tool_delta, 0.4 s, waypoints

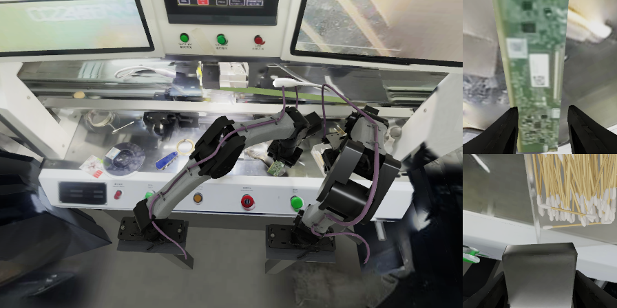R 327 770 371, -1 100 -1, 98 1 20, 47. L 173 841 434, 1 100 0, 84 -1 -55, 37. Camera 857, -1 87 49, 100 1 0

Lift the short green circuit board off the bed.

R500501500500500500489 L498499497500499500515
